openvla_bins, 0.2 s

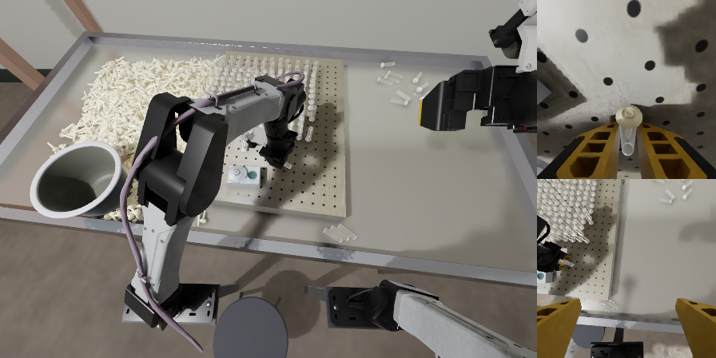R 288 -93 307, 3 -8 100, 100 3 -3, 94. L 37 -54 626, 12 48 87, 49 -79 37, 14. Camera 608, -1 -43 -90

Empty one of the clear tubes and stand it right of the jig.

128 128 128 128 128 128 255 127 122 120 137 112 135 23
